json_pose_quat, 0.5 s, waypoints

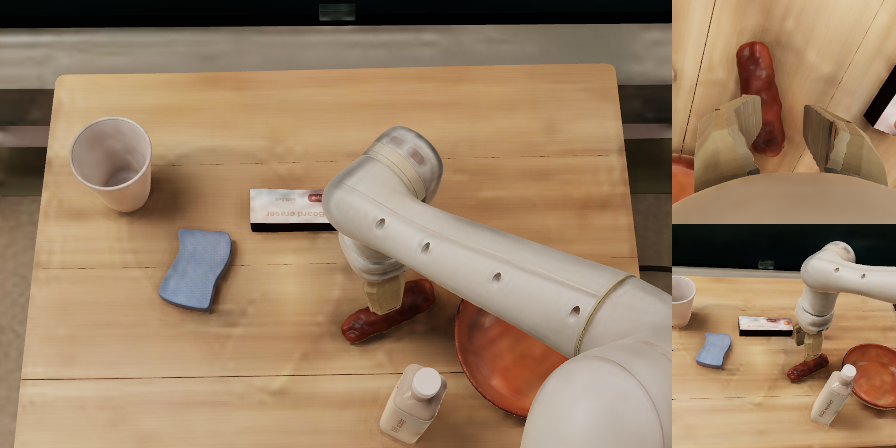R 603 -59 75, 0 0 -100, 93 38 0, 82. Camera 145 -1 1326, 39 -1 -92, -2 -100 0
{"arm": {"position": [0.603, -0.059, 0.075], "rotation": [0.002, -0.557, -0.830, 0.001], "gripper": 0.082}}

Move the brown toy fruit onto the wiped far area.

{"arm": {"position": [0.579, -0.076, 0.023], "rotation": [0.002, -0.518, -0.856, 0.000]}}
